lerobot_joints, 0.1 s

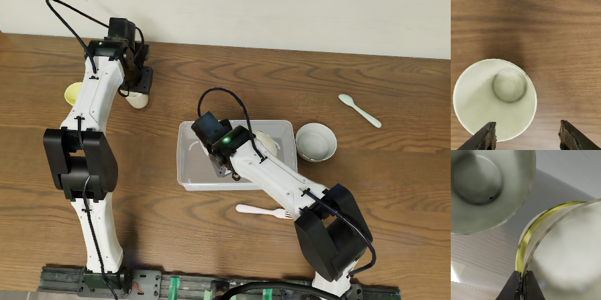R joints 43 110 84 -53 17 13, 327 -15 91, 31 -10 -95, 43 -87 23, 4. L joints 1 128 117 -59 -1 7, 516 265 123, 33 3 -94, -8 -100 -6, 46. Camera 23 6 907, 37 1 -93, 6 -100 2
{"right_j1.pos": 43.4, "right_j2.pos": 109.9, "right_j3.pos": 83.5, "right_j4.pos": -53.2, "right_j5.pos": 16.8, "right_j6.pos": 13.2, "right_grip.pos": 5, "left_j1.pos": 0.6, "left_j2.pos": 127.5, "left_j3.pos": 117.1, "left_j4.pos": -59.2, "left_j5.pos": -0.6, "left_j6.pos": 7.1, "left_grip.pos": 49}

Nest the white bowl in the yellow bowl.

{"right_j1.pos": 43.3, "right_j2.pos": 111.7, "right_j3.pos": 82.4, "right_j4.pos": -51.8, "right_j5.pos": 17.0, "right_j6.pos": 13.2, "right_grip.pos": 0, "left_j1.pos": 0.8, "left_j2.pos": 131.6, "left_j3.pos": 116.1, "left_j4.pos": -54.8, "left_j5.pos": -0.6, "left_j6.pos": 7.1, "left_grip.pos": 50}
